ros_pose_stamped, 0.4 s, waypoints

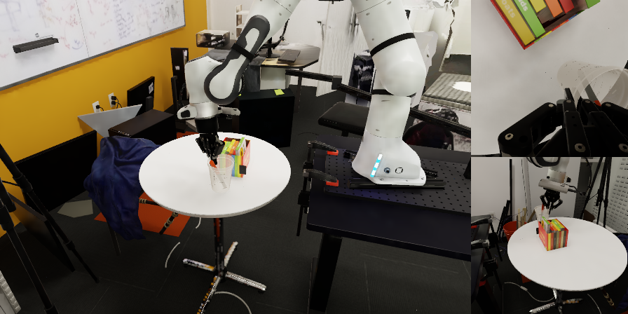R 534 109 107, -16 10 -98, -84 50 19, 6. Camera 220 999 681, 22 -83 -51, -97 -26 0
pose: {position: {x: 0.5337, y: 0.1087, z: 0.1067}, orientation: {x: 0.491, y: -0.866, z: -0.084, w: 0.047}}
gripper: {position: 0.0064}

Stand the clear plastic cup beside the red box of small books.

pose: {position: {x: 0.5317, y: 0.1136, z: 0.1102}, orientation: {x: 0.495, y: -0.863, z: -0.086, w: 0.047}}
gripper: {position: 0.0001}
